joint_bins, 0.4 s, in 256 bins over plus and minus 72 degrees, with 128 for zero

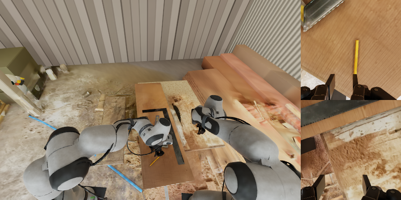R joints -2 -8 -1 -135 0 123 -88, 463 -413 237, -5 1 -100, 99 -11 -6, 61. L joints -53 15 -3 -115 -4 118 -13, 284 -73 168, -17 13 -98, -67 -74 2, 32. Camera -49 -44 1112, 68 2 -74, 6 -100 2

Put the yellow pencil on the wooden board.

128 128 128 128 128 128 128 177 139 108 135 111 132 124 144 89
